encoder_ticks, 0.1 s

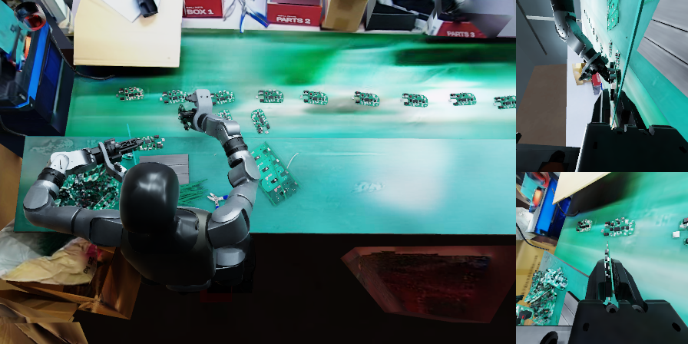R joints -60 -18 27 41 74 44 -2, 402 16 58, 51 63 -58, 29 -77 -58, 8. L joints -38 82 -50 9 36 -48 21, 276 126 126, 43 -85 -31, -12 29 -95, 7. Camera -197 -206 1360, 30 0 -95, -1 -100 0
1366,1843,2351,2512,2886,2549,2027,8,1611,2980,1481,2145,2460,1499,2288,7

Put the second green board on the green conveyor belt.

1367,1908,2379,2580,2834,2457,1991,0,1625,3001,1473,2108,2335,1613,2161,0
